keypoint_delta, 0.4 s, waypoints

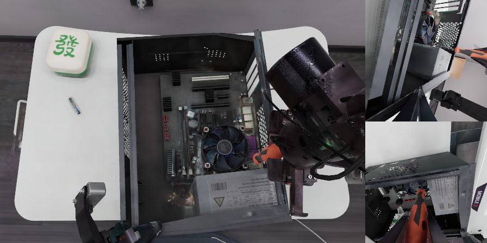R 139 468 81, -11 99 3, -11 2 -99, 22. L -37 526 -27, 73 55 40, 47 -83 28, 0. Camera 706, 1 96 27, 100 -1 0

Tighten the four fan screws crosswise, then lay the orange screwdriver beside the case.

R499495507487499472521501526 L495513497491515497488514496
